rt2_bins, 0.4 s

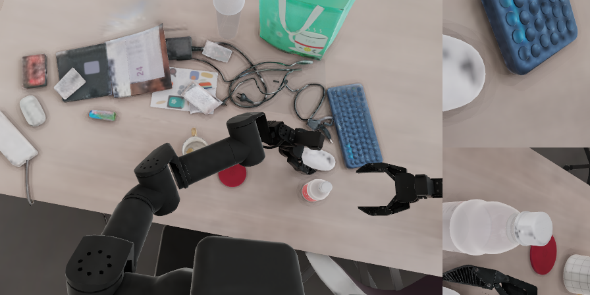R 321 -313 134, -13 81 -58, 99 16 1, 94. L 410 -222 20, -7 -73 -68, -99 10 -1, 83. Camera 154 42 1155, 20 4 -98, 18 -98 0

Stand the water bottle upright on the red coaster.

0 128 128 128 129 128 128 32 128 148 169 135 127 129 59
